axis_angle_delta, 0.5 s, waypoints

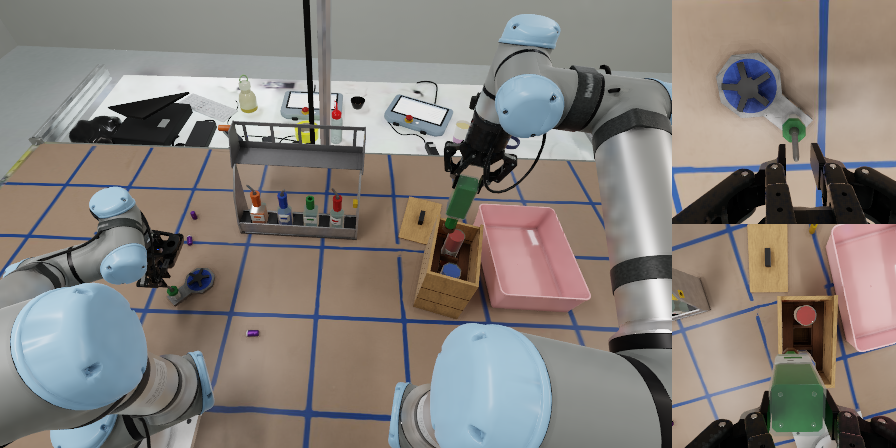R 442 -330 412, -1 1 -100, -27 -96 0, 47. L 355 406 106, 0 1 -100, -100 2 0, 26. Camera -110 -63 949, 63 1 -78, 4 -100 1

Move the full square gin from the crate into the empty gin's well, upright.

right position: 5.6 10.4 -4.7; rotation: -0.35 -0.38 0.85 32.9; gripper: 0.6
left position: 0.0 0.0 0.0; rotation: -0.10 -0.99 -0.03 0.1; gripper: 2.6
